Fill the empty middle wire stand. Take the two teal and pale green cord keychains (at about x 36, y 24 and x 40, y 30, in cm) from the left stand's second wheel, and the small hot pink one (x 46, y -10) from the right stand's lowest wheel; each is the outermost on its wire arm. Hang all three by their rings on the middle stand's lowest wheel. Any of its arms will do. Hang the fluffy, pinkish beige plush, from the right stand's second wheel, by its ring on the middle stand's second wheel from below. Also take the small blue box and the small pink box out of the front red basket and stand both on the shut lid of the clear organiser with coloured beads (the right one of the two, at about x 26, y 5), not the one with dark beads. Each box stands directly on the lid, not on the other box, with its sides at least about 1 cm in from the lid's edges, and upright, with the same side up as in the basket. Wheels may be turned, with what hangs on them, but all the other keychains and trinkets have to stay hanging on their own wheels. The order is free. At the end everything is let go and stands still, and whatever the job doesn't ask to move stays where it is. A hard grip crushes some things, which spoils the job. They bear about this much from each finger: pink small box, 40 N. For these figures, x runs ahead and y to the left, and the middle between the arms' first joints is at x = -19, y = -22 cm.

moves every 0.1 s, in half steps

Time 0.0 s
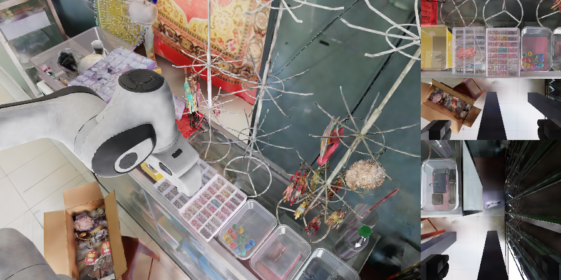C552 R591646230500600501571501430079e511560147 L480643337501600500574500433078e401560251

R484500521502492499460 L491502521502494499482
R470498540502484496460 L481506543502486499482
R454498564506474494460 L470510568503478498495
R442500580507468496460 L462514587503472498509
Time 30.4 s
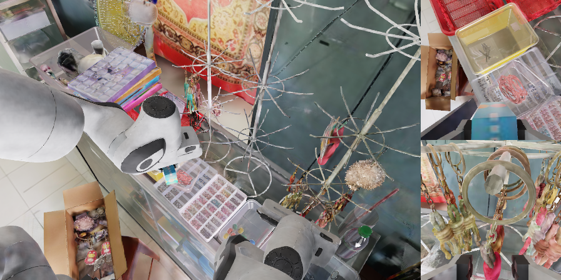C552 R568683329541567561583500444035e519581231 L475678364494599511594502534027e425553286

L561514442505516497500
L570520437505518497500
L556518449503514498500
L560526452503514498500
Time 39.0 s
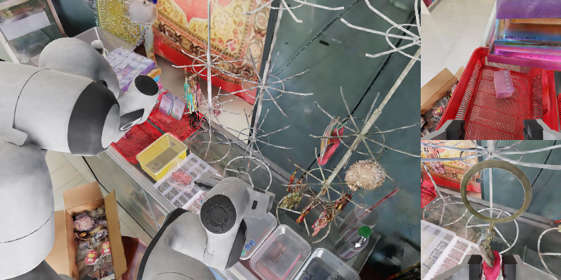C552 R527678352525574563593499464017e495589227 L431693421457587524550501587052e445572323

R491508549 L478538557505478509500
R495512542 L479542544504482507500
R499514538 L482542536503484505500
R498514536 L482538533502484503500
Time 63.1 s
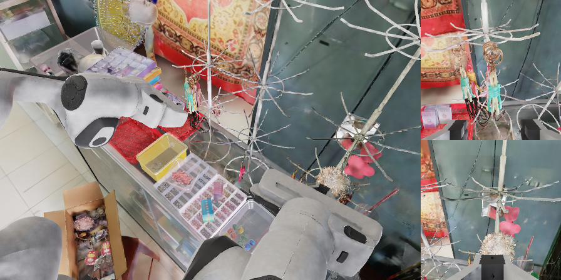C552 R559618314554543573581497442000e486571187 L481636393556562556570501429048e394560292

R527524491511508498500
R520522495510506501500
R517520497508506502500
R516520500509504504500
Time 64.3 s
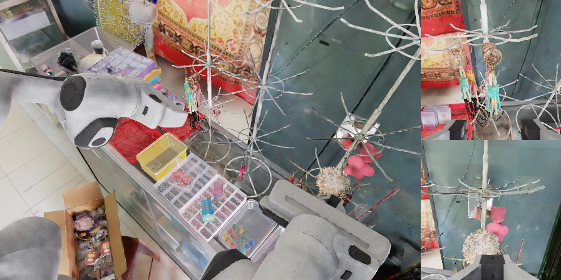C552 R565622311560535572578497438000e486571192 L481636393556561555570500429048e394560292

R501508506502500508500
R501504506
R501502506
R499498505
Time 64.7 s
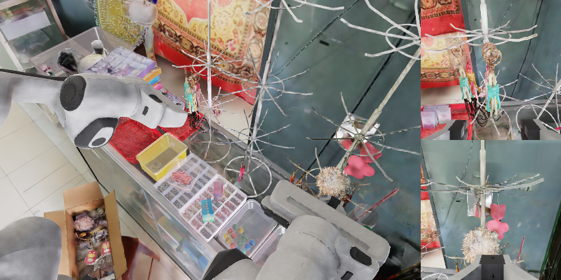C552 R565623311559536573578500437000e488570193 L481636393556561555570500429048e394560292

R499496505
R498496504
hold
hold
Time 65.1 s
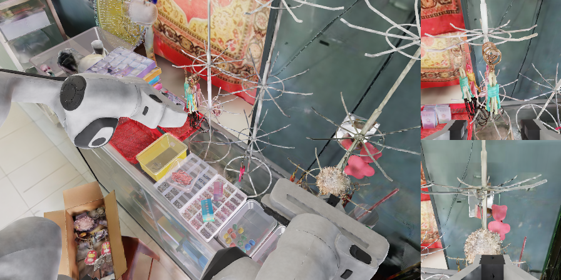C552 R565623312558536573578500438000e489570193 L481636393556562555570500429048e394560292

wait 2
R509498520502504496530 L512512514500500500495
R518498538505506493530 L526524524500500500495
R527494558510510490521 L538532538500500500494
R531492570513512486500 L546532547503500501496
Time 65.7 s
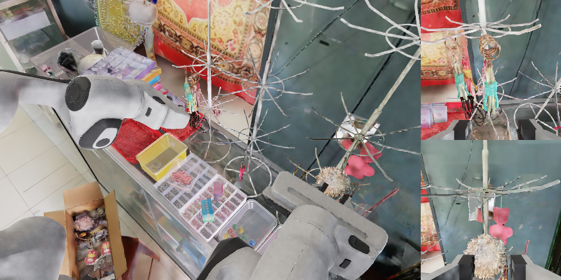C552 R567622317560533573577501436031e489572198 L483640394557563553569498428036e395560296

R524492553511510487500 L539520544505500501494
R520496551509510488500 L534508543506498503500
R517498546507508489500 L527500542508496502500
R515500542508508491500 L520498539508496502500
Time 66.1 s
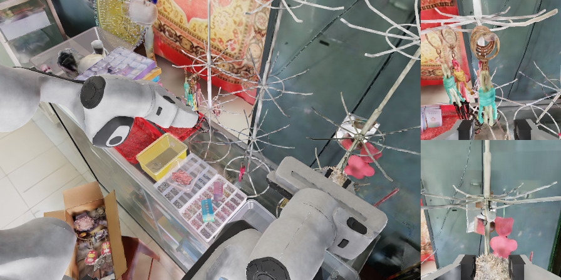C552 R570621324563528572575500434029e487578207 L488643398557563552569498428035e401560302

R517504537507506492500 L519496537507496500500
R518506531503506494500 L519496533507498500500
R517506525503504494500 L518494531507498500500
R514506520 L513492527507498500500
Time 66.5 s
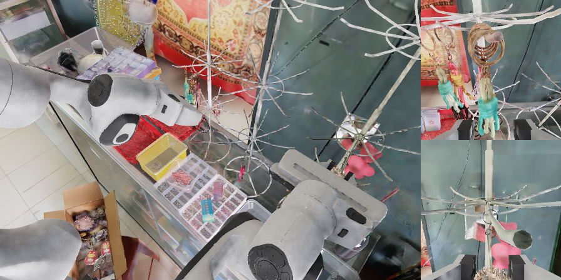C552 R573622328565526571574500433029e487581212 L490644400557563552569498427035e404561305

R511508519 L509490523507498500500
R510508517 L507488519507496500500
R510508517 L503488517507496500500
R509508516 L503488517507496500500
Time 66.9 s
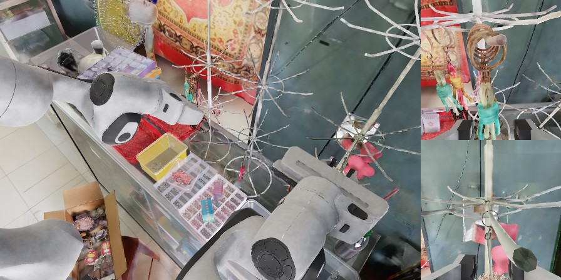C552 R575622330565526571574500432029e488582214 L491644401557563552569498428035e405561306

R507506512 L502488515507498500500
R503506510 L503490512507498500500
R501506506 L502494508
R499506505 L502498503
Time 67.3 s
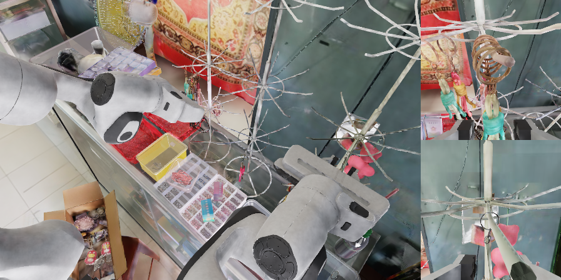C552 R575622331566525571573501432029e489582215 L491643403557561555569500428035e407560306

R499506503
R499506503
R499506503
R501504502
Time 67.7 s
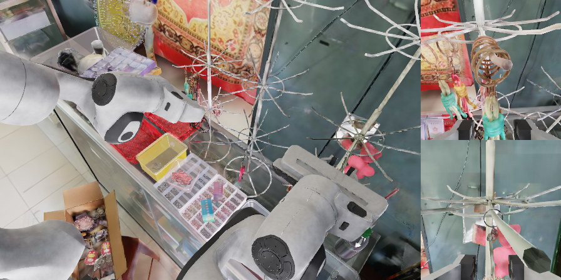C552 R575623331566524571573500432029e488584216 L491643403556561556570501428035e409560305

hold
hold
hold
R502496499
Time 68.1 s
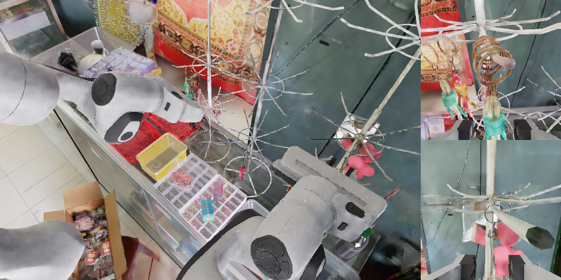C552 R575624332566524571573499432029e487585216 L491643403556561556570501428035e409560306

R502496499
Re495500496
Re495500496
hold
R500504493
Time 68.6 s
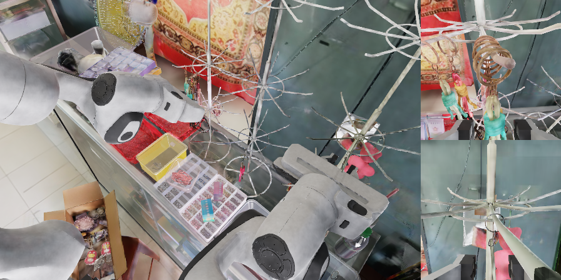C552 R576622332566523572574500432029e487585216 L491643403556561555570501428035e409560306

R499508494
R497506495
R496504498
R495502499
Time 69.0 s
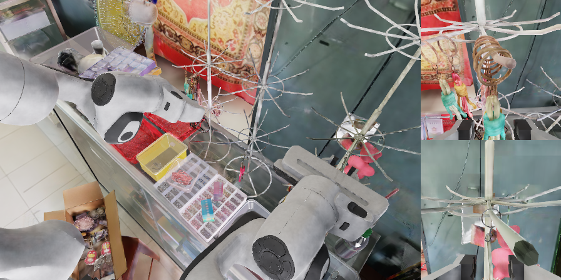C552 R576623331566523571573499432029e487585216 L491643403557561555570500428035e408560306

hold
hold
hold
hold
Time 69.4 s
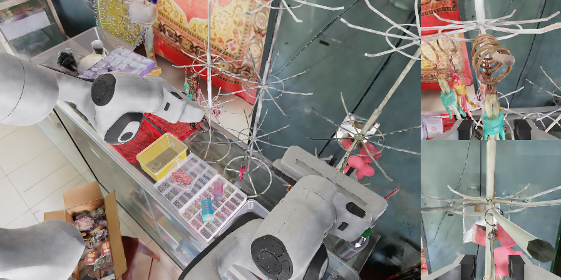C552 R575623331566524571573499432029e486585216 L491643403557561555570500428035e408560306

hold
hold
R500500500500500500495 L500498500501500502495
R500500500500500500495 L500498500501500502495
R500500500500500500494 L500498500501500502494
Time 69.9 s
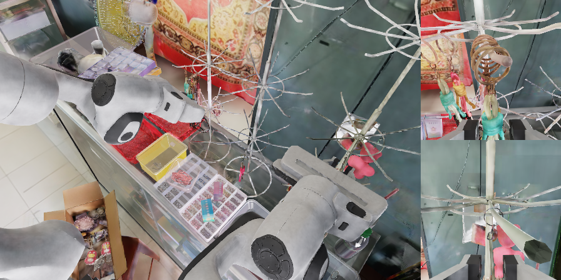C552 R575623331566524571573499432020e486585216 L492643403557561555570500428028e408560306

R500500500500500500494 L498500501501500502494
R500500500500500500494 L497500502501500502494
R500500500500500500494 L497500502499500503494
R500500500500500500495 L497500502499500503494
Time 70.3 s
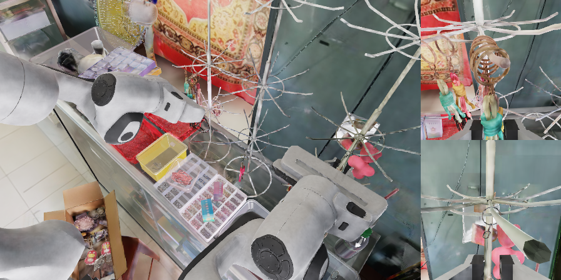C552 R575623331566524571573499432007e486585216 L492643403557561555570500428017e408560306

R500500500500500500495 L497500502499500503494
R500500500500500500496 L498502501498500501495
L500502500500500500495
L500500500500500500507
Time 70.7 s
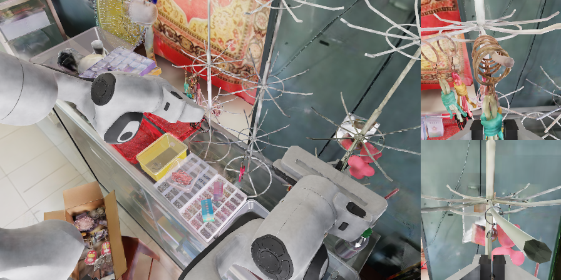C552 R575623331566524571573499432001e486585216 L491643403556562555570500428016e408560305

R498498497499500503507 L498494497
R495496491 L495488496
R492494486496500505500 L491484489
R487494482496500505500 L488482484
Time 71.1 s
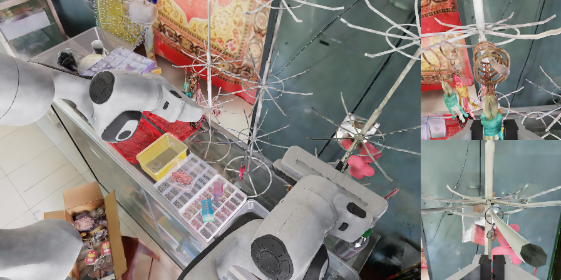C552 R575623331566525571573499432001e485585215 L490641402556562555569502428016e407559304

R485496481494500506500 L484484477
R484498480494500506500 L483486471
R485498479494498506500 L483502459495500499500
R487498478496498505500 L486516448493502500500
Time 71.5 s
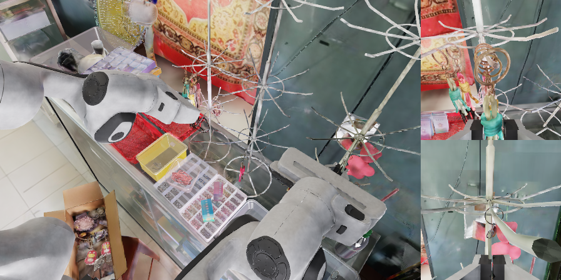C552 R573622328566527570573499432001e483584211 L488640399555563555569503428016e404558300

R488498479497498506500 L491538436488506503500
R489500481495498507500 L495554427487508505500
R490500483495498507500 L497560428487510505500
R491500484495498507500 L501562426487510505500
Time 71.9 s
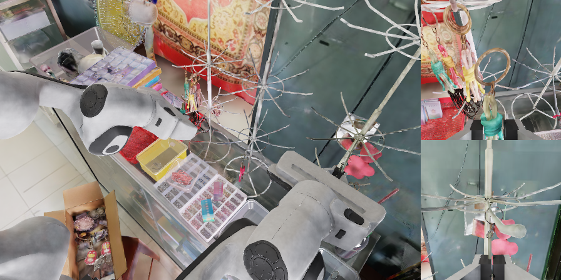C552 R571622326566529569573498431001e482584209 L487648389554568549566502425016e403558297

R489500485495498507500 L504564426488510507500
R489500485495498507500 L505564425489510509500
R489500485495498507500 L515564426491506508500
R489500485495498507500 L523564429493502508500
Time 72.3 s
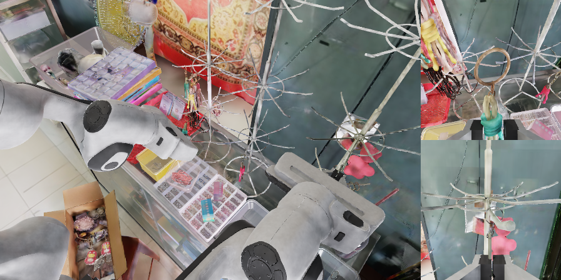C552 R570621324566531569573499431001e481583206 L488657378554573542562500421016e405557297

R489500485495498507500 L533562430495500507500
R491498484497498506500 L547558438497492506500
R491498484496498505500 L559554443499488503500
R491500484494496506500 L567552448501484502500
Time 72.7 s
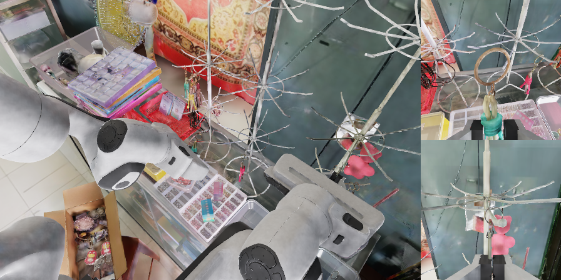C552 R569621323565533568572499431001e480583204 L496664367551576540563499422016e419555294

R489500485494496506500 L570552453503484501500
R489500485494496506500 L570546457505484501500
R490500487494496506500 L571538463507484500500
R492500491496496505500 L551524480509488499500
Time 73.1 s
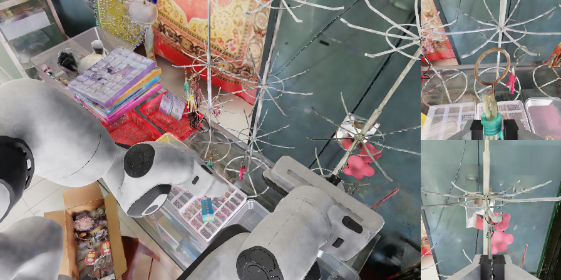C552 R568621321565535568572499431001e479582201 L506671358547577543569498427016e436555291

R492498491496496505500 L557520479509488499500
R491498489496498505500 L562518480511486498500
R491498489494498506500 L573516478510486497500
R490496487494496506500 L580516486510488497500
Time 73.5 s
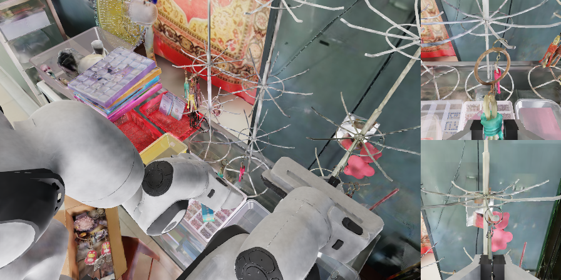C552 R567620320564537567572499431001e478582199 L514674353545577545572498431016e446557288

R489494485494496506500 L579514501511488498500
R487492482494496506500 L562514524510488497500
R485492481494496506500 L547514537510490497500
R478494478494494506500 L531510538507492496500
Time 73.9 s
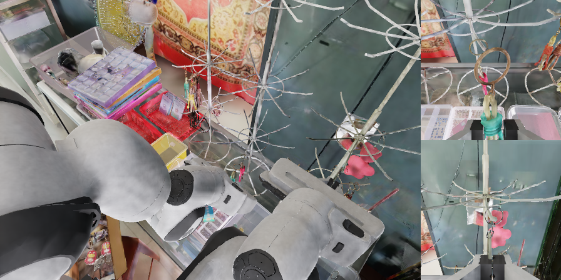C552 R565619318563539567572500431001e477581195 L521677352543577547574500433016e455560285

R475496477496494505500 L521504532507494496500
R477498481495494503500 L516498523507496496500
R479504484495492503500 L514494517506496494500
R481508488495490503500 L515492514506498494500
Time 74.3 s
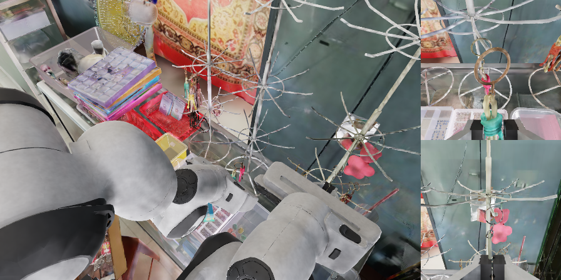C552 R561618315562541567574500432001e476580191 L522678354542577548575501434016e457561286

R482512489495490503500 L515492514506498494500
R483512491495490503500 L512494514504498495500
R482512492496488505500 L508498509
R485510495496488505500 L505500504
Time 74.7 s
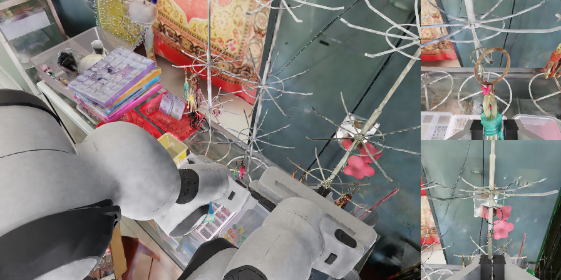C552 R559619314560542568575499434001e476579188 L523677356543575550576500434016e459562286

R491508496496490505500
R495506499498492504500
R498506501498494504500
R498504501499494503500
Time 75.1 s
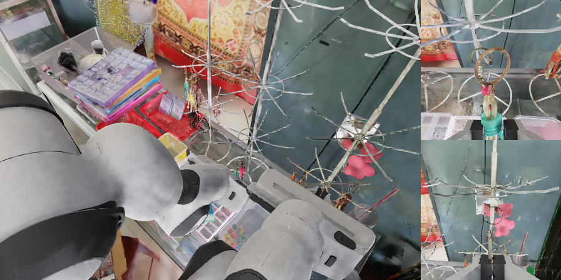C552 R558619313559543568576499435001e477578187 L524677356543575551576501435016e460562286

R499504503499494503500
R499504503499494503500
hold
hold
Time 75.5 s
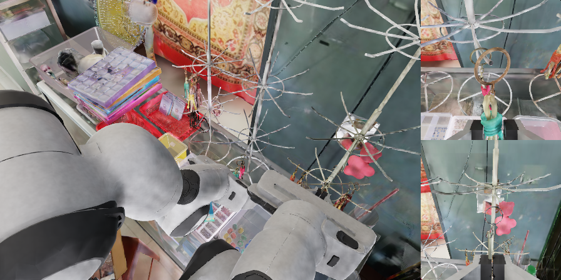C552 R558620313557545569577499437001e479576187 L524677356543575551576501435016e460562286

hold
hold
hold
hold
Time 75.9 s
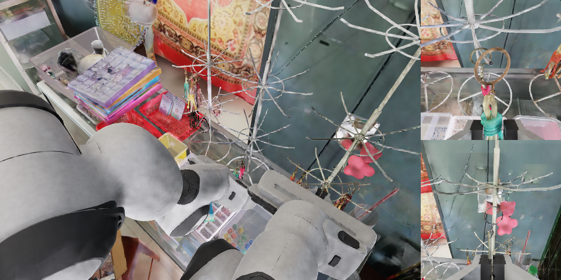C552 R558620313556545570578500438001e481574187 L524677356543575551576501435016e460562286

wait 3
L502500503
L506504506
L509506511
L511508515
L510512517
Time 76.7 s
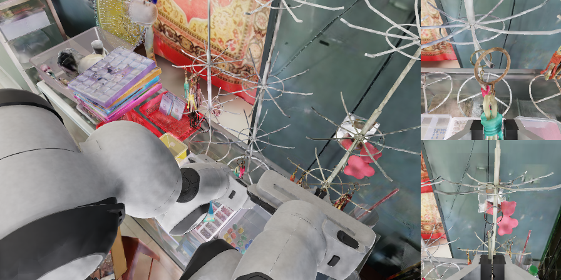C552 R558620313556545570578500438001e481575187 L524677357544575550575500434016e460562287

L511516519
L512520521
L513522522
L514522524
